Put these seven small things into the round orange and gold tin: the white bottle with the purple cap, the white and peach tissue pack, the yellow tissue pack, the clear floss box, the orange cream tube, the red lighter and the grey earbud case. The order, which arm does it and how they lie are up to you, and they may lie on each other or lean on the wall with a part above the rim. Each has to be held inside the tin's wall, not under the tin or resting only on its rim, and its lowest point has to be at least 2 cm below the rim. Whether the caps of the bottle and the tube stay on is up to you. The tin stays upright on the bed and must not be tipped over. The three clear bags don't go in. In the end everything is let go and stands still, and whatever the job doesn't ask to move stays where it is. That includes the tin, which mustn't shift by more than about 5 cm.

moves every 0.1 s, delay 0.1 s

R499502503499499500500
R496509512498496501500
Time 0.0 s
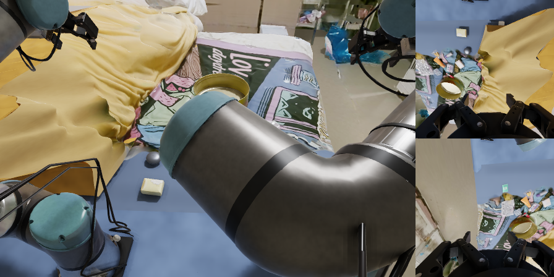C542 R604582405504588547401499511088 L419578420505588548400502507088

R491521525495492502500
R482535542492487502500
R470552559488482502500
R452571573485477502500
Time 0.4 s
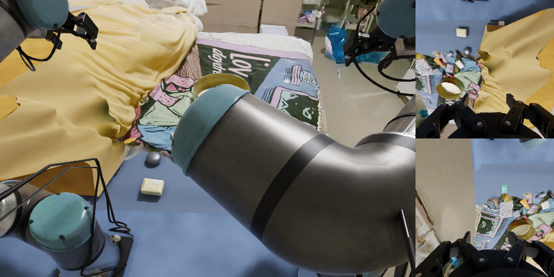C542 R600590414498591541400497501088 L419578420505588548400502507088

R431590582483473500500
R439575565486478500500
R420588565485476498500
R438565545489482498500
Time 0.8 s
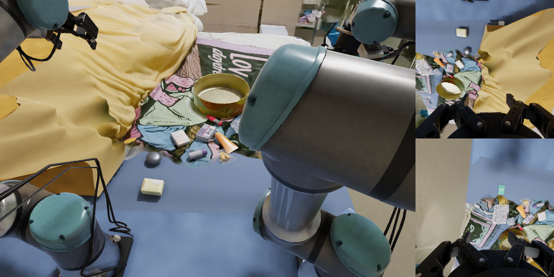C542 R587607429491595530401496484088 L419578420505588548400502507088

R416582546487479497500
R395599542486475495500
R411583532489480495500
R393598524488477493500
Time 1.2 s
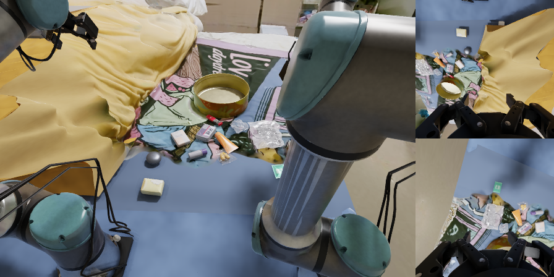C542 R567627440490598517406496467088 L419578420505588548400502507088

R420573514492483495500
R406585506491481493500
R398592497491480492500
R417574495493484493500
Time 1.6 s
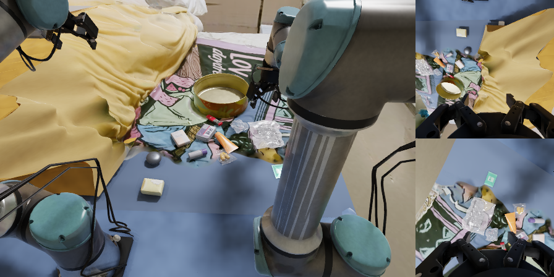C542 R545647444493599508412497453088 L419578420505588548400502507088

R416576489493483493500
R426568485494485493500
R439556485495488495500
R457540488497491496500
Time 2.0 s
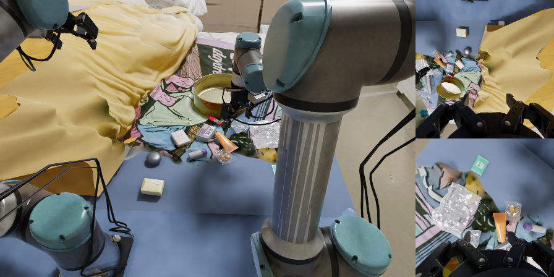C542 R526665441498600501419499441088 L419578420505588548400502507088

R474524492498495498500
R486513496499497499500
R493506498
R497503500
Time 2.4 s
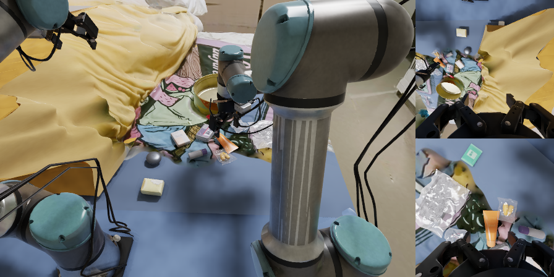C542 R519671439500600500422500438088 L419578420505588548400502507088

R498501500
hold
hold
hold
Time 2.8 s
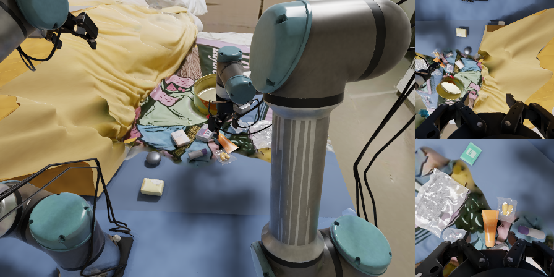C542 R519671439500600499422500437088 L419578420505588548400502507088

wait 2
R499505499500502500472
R497509498500503500472
R496514497500503500472
R496519496
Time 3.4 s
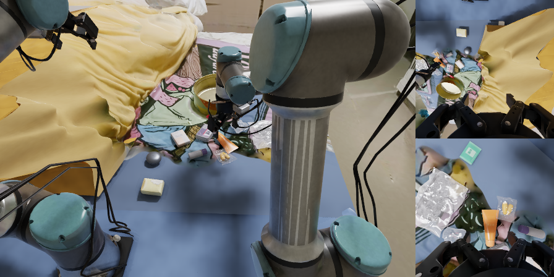C542 R518672439500600500421500438073 L419578420505588548400502507088

R497521497500502500487
R498522497
R499520498
R500517498
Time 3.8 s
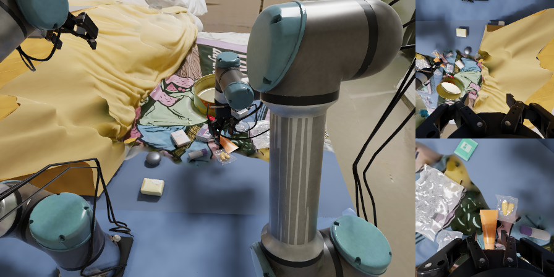C542 R518677439500600500420500440059 L419578420505588548400502507088

R500513499
R500509499
R500506499500500500460
R500504499500500500460
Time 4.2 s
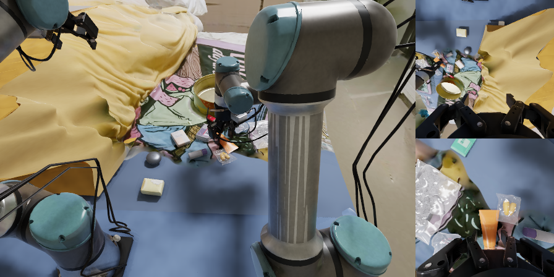C542 R518680439500600500420500440059 L419578420505588548400502507088

R500503498500500500460
R500502498
R500501499500500500460
R500501499500500500463
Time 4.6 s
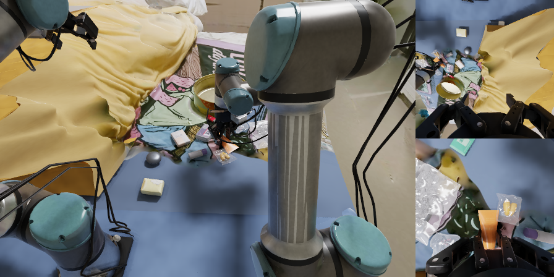C542 R518680438500600500420500440037 L419578420505588548400502507088

R500494499499500500463
R500487499499500500463
R501472505
R502458513
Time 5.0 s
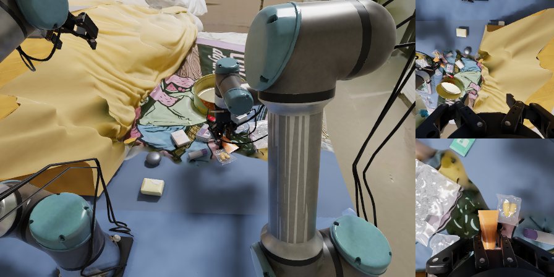C542 R518678438500600499420499440037 L419578420505588548400502507088

R505449533
R508445551501501500490
R511444565
R510457555
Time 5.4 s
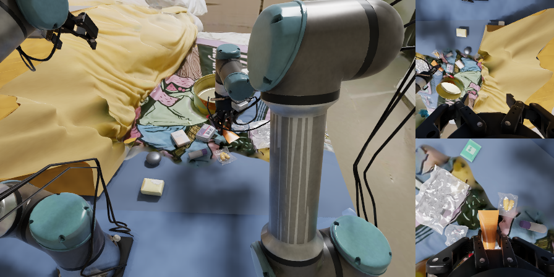C542 R519668446500600500420500440037 L419578420505588548400502507088

R511459559
R512458563500502500490
R513455570
R512456569
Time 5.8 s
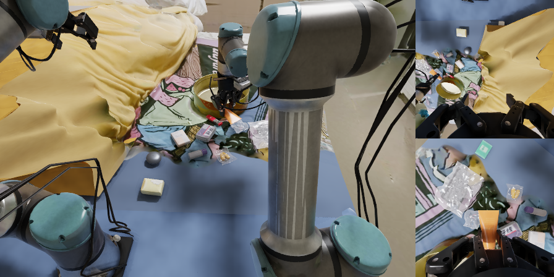C542 R521658461500600500419500441037 L419578420505588548400502507088

R512458564
R509467550500502500490
R507475538
R505483524
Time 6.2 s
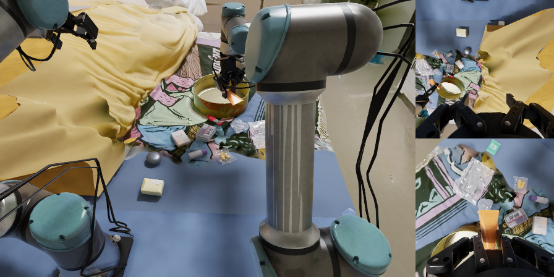C542 R523648476500600500419500442037 L419578420505588548400502507088

R504489514
R503493508
R502496504
R502497503
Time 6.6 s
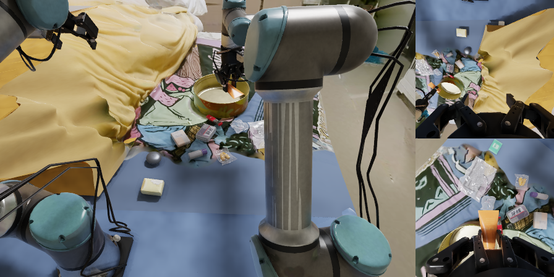C542 R524647478500600500418500442037 L419578420505588548400502507088

R501498502
R501498501
hold
hold
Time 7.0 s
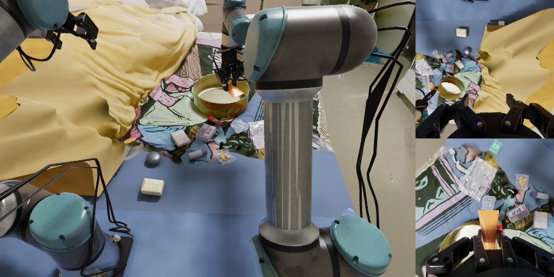C542 R524646479500600500418500442037 L419578420505588548400502507088

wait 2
R501503505
R501505510
R501508516
R502510519
R502511521
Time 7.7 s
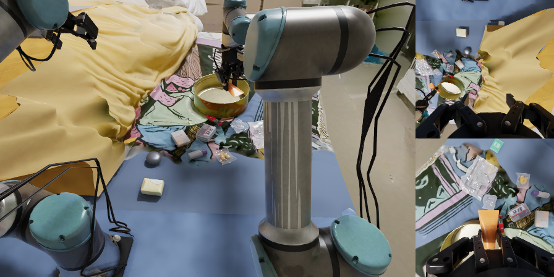C542 R524647481500600500418500443037 L419578420505588548400502507088

R502512521
R502512522
R502512522
R502512522
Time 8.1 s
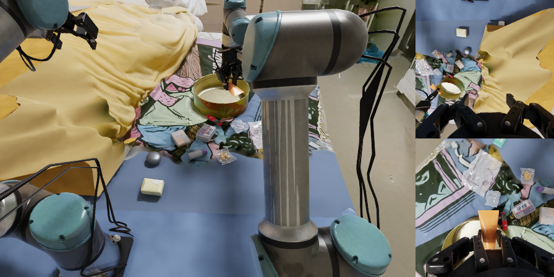C542 R525650487500600500418500443037 L419578420505588548400502507088

R502512522
R501512522
R501512522
R501512522
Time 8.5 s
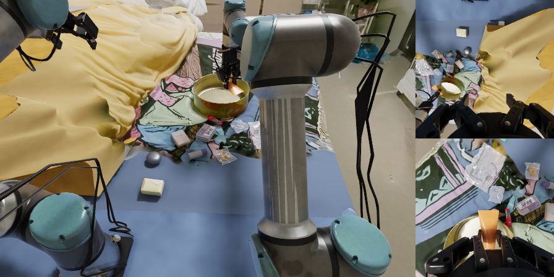C542 R525653492500600500418500443037 L419578420505588548400502507088

R502512522
R502512521
R502512521
R502513521
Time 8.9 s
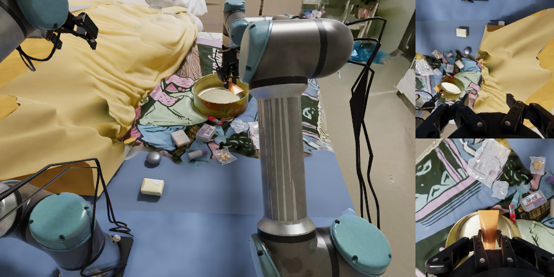C542 R526655497500600500418500443037 L419578420505588548400502507088

R502514520
R501516518
R501518516
R501521513
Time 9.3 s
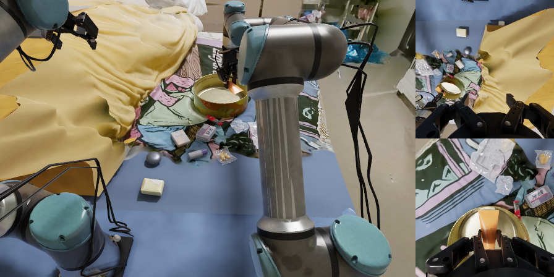C542 R526659502500600500418500443037 L419578420505588548400502507088

R501522510
R501524507
R500525505
R500525503
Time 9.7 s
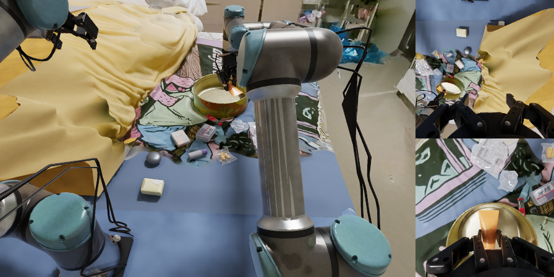C542 R526663504500600500418500443037 L419578420505588548400502507088

R500526501
R500527500
R500527499
R500527499
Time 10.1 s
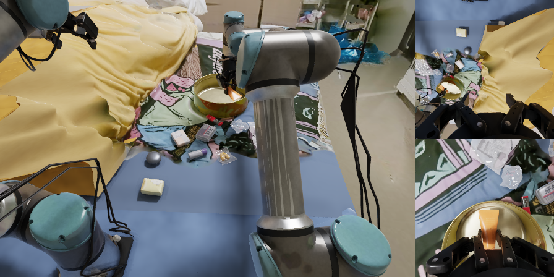C542 R526669504500600500418500443037 L419578420505588548400502507088

R500527499
R500527499
R500527499
R500523499
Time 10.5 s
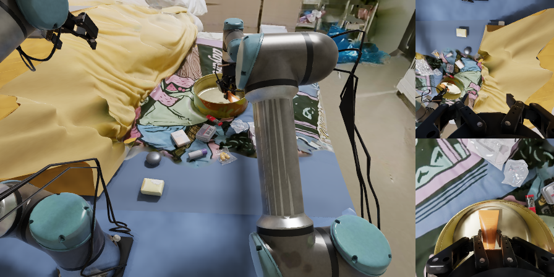C542 R526675504500600500418500443037 L419578420505588548400502507088

R500520499
R500515499500500500514
R500511499500500500514
R500508499500500500514
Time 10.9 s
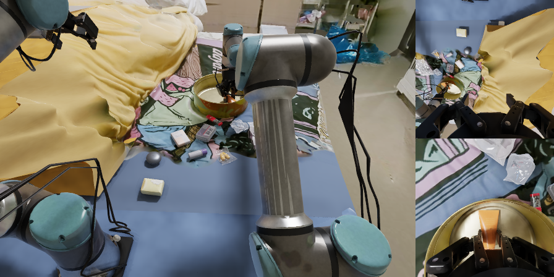C542 R526679504500600500418500443038 L419578420505588548400502507088

R499505500500500500514
R499498500500500500511
R499491500
R500475499
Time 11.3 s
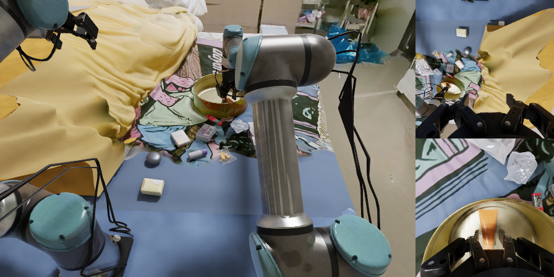C542 R526679504500600500418500443051 L419578420505588548400502507088

R500460500
R500442500500500500527
R499429500500500500527
R499428500500500500527
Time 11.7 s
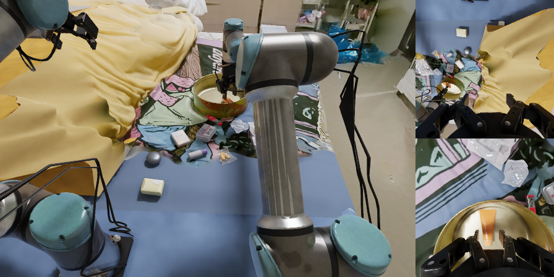C542 R526670504500600500418500443051 L419578420505588548400502507088

R499431500500500500527
R499445500500500500513
R500458499
R500473499
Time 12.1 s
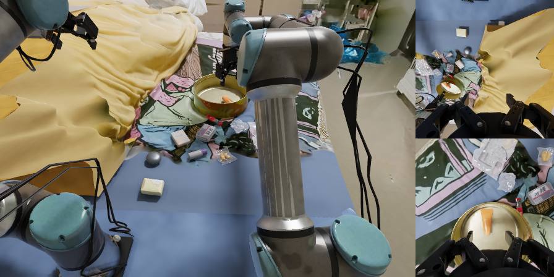C542 R526655504500600500418500443078 L419578420505588548400502507088

R500484499
R500491500
R499495500
R499497500
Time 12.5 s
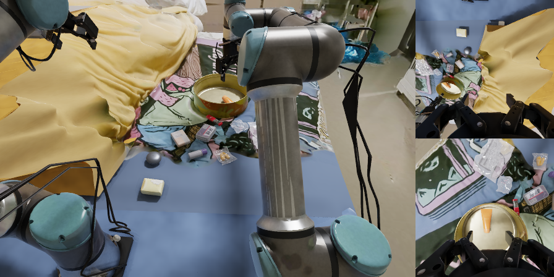C542 R526651504500600500418500443078 L419578420505588548400502507088

hold
hold
hold
hold
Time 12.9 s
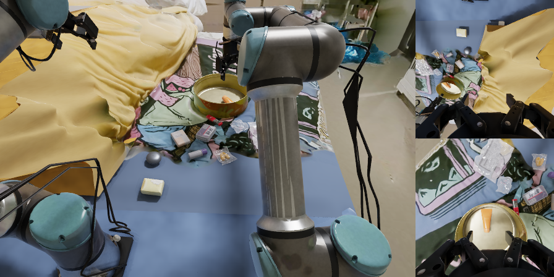C542 R526650504500600500418500443078 L419578420505588548400502507088

hold
R499502499
R495504495500503500500
R491506489500508500500
R485509482500514500500
R480512474500519500500
R475515466500524500500
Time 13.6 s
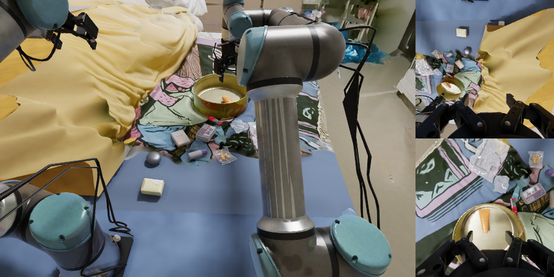C542 R524652501500600500414500449078 L419578420505588548400502507088

R471518458500529500500
R468520451500533500500
R467522445500536500500
R466524439500538500500
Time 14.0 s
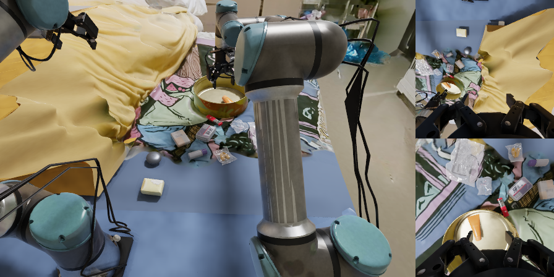C542 R516657489500600500403500475078 L419578420505588548400502507088

R467525435500539500500
R469525432500539500500
R472525431500538500500
R475524432500537500500
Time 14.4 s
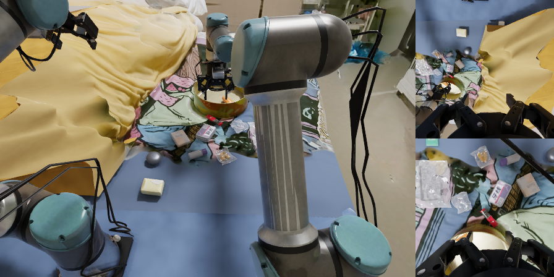C542 R508663474500600500400500507078 L419578420505588548400502507088

R478522434500534500500
R482520439500531500500
R485517446500527500500
R489514456500522500500
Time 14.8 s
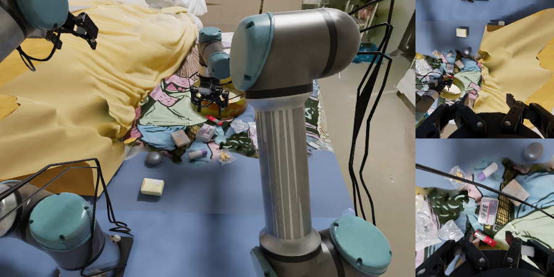C542 R504668460500600500405500531078 L419578420505588548400502507088

R493510467500516500500
R496506479500511500500
R498504488500506500500
R499502494500503500500
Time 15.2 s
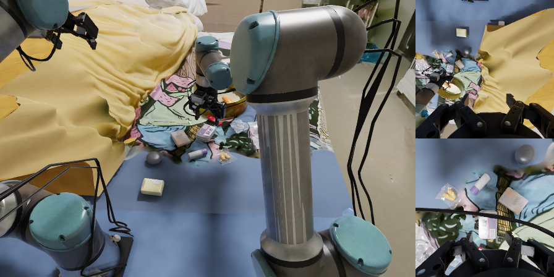C542 R502670453500600500410500543078 L419578420505588548400502507088

R499501497
hold
hold
hold
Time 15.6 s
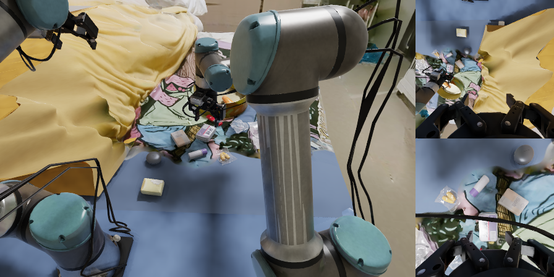C542 R502670452500600500410500544078 L419578420505588548400502507088

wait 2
R500505499
R500510499500499500500
R499515498
R499519497499497500500
R498521496499497500500
R498522496499497500500
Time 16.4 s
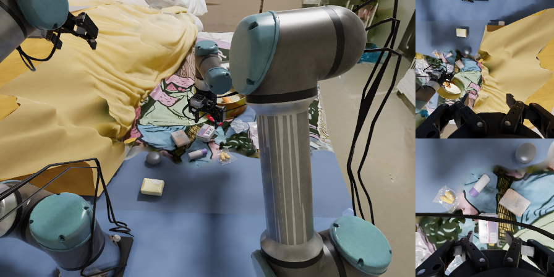C542 R501673452500600500410500543078 L419578420505588548400502507088

R498522496
R498522496500497500500
R499520497
R499518498
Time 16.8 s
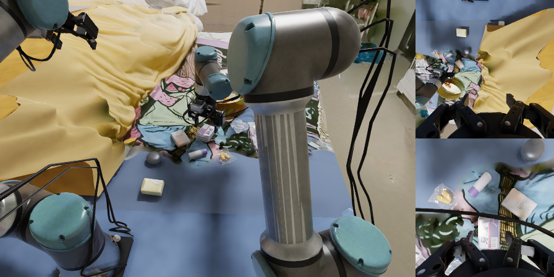C542 R501678451500600500409500541078 L419578420505588548400502507088

R499514499
R500510499
R500507500500500500460
R500505500499500500460
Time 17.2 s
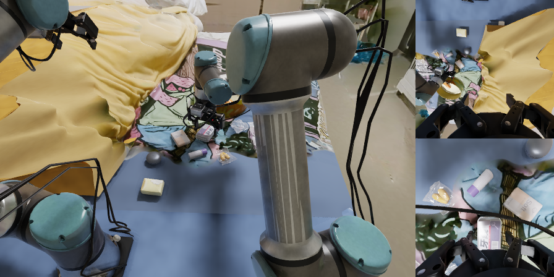C542 R501681451500600500408500540078 L419578420505588548400502507088

R500504500499500500460
R500503500
R500502500500500500460
R500501500500500500460
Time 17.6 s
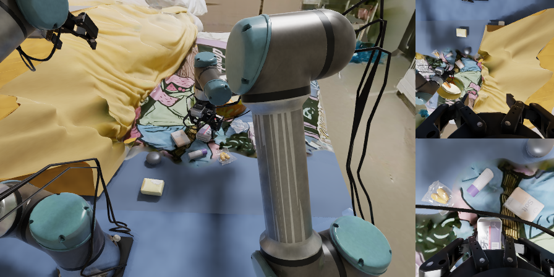C542 R501681451500600500408500540054 L419578420505588548400502507088

R500494500500500500460
R500487500500500500460
R501471503500502500490
R501455507500504500490
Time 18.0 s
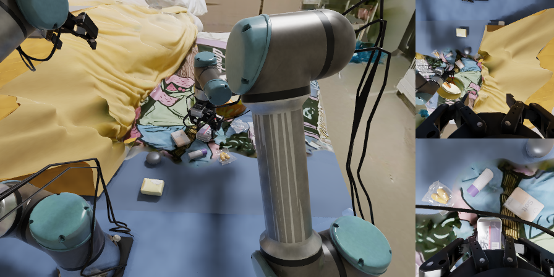C542 R501680450500600499408500540054 L419578420505588548400502507088

R504445526501506500490
R507440543501507500490
R510440559501508500490
R512441570500508500490
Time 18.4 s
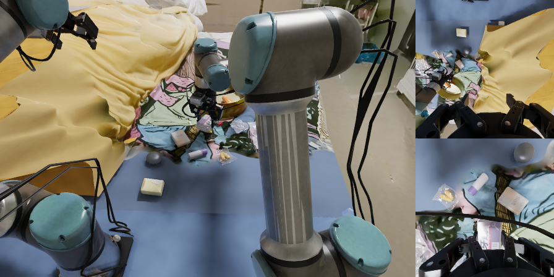C542 R501668457500600500410500544054 L419578420505588548400502507088

R510457557500506500490
R510458560500506500490
R511458563500506500490
R511459562500507500490
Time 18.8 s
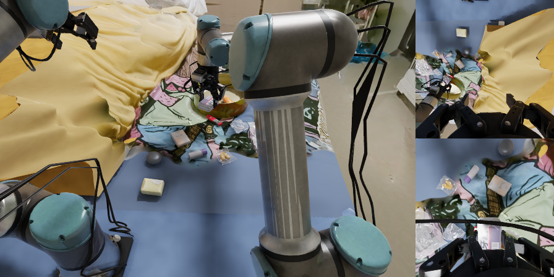C542 R504657472500600500413500549054 L419578420505588548400502507088

R510461561500507500490
R509469548500507500490
R507476537500508500490
R505484523500506500490
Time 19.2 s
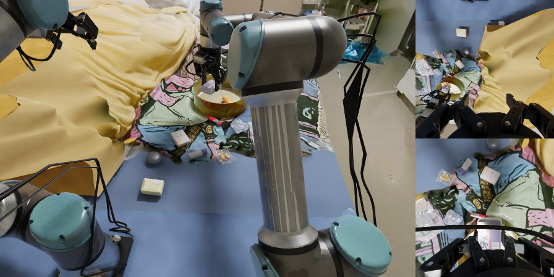C542 R506648486500600500416500554054 L419578420505588548400502507088

R503490514500504500490
R502495508
R501497504
R501498502
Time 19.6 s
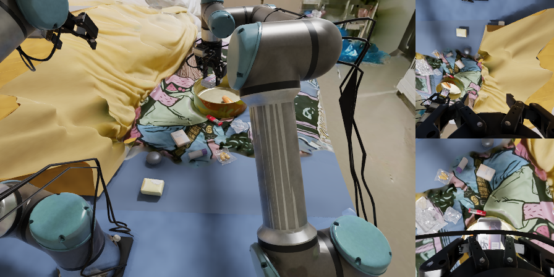C542 R506646489500600499418500557054 L419578420505588548400502507088

R501499501
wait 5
R501504504
R502508507
R502513510
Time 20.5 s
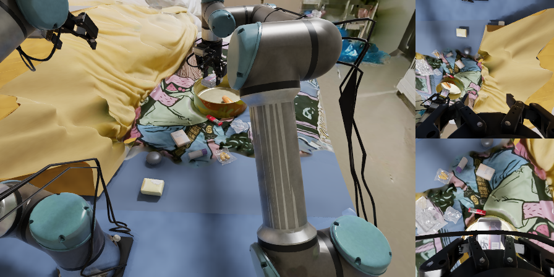C542 R507646490500600499418500557054 L419578420505588548400502507088

R503516513
R503517514
R503518515
R503518515
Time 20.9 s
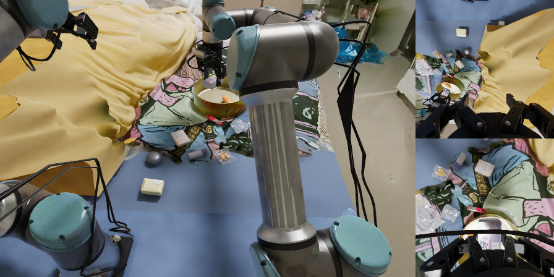C542 R507650492500600500418500557054 L419578420505588548400502507088

R503519515
R503520514
R502521512
R502522510
